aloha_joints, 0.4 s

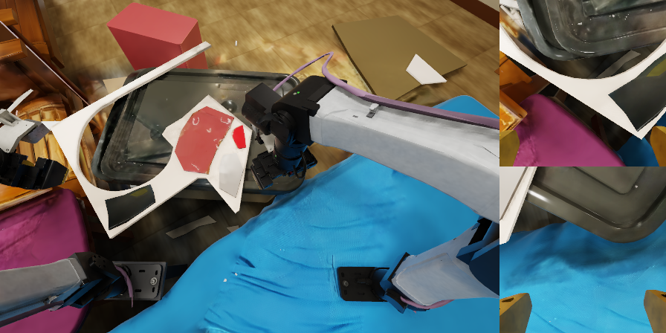R joints 45 105 82 -67 0 18, 240 -74 111, 0 -1 -100, 44 -90 0, 78. L joints 42 84 67 -65 12 55, 228 468 146, 24 -7 -97, -23 -97 2, 90. Camera 53 -1 574, 40 1 -91, 1 -100 0
[0.736, 1.471, 1.163, -1.131, 0.218, 0.954, 0.95, 0.779, 1.835, 1.433, -1.175, 0.001, 0.315, 0.83]

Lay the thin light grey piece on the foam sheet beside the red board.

[0.736, 1.471, 1.163, -1.131, 0.218, 0.954, 0.95, 0.719, 1.684, 1.348, -1.243, -0.004, 0.094, 0.84]
